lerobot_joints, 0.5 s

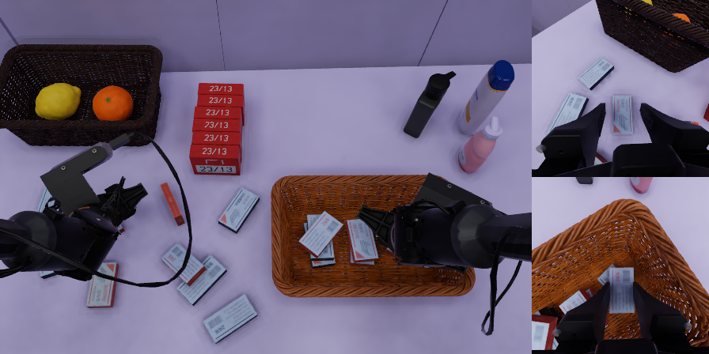R joints 31 101 -33 -59 28 115, 265 -247 38, 34 -23 -91, -54 -84 1, 35. L joints -32 108 -33 -87 -35 25, 314 254 46, 50 34 -80, 58 -82 1, 58. Camera 32 -19 685, 47 -1 -88, -1 -100 0
{"right_j1.pos": 30.8, "right_j2.pos": 100.8, "right_j3.pos": -32.6, "right_j4.pos": -58.6, "right_j5.pos": 28.1, "right_j6.pos": 114.8, "right_grip.pos": 35, "left_j1.pos": -32.1, "left_j2.pos": 107.9, "left_j3.pos": -32.7, "left_j4.pos": -87.4, "left_j5.pos": -35.2, "left_j6.pos": 25.0, "left_grip.pos": 58}

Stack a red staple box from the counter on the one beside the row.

{"right_j1.pos": 30.9, "right_j2.pos": 95.3, "right_j3.pos": -30.6, "right_j4.pos": -59.0, "right_j5.pos": 27.8, "right_j6.pos": 115.3, "right_grip.pos": 33, "left_j1.pos": -32.1, "left_j2.pos": 107.9, "left_j3.pos": -32.7, "left_j4.pos": -87.4, "left_j5.pos": -35.2, "left_j6.pos": 25.0, "left_grip.pos": 59}
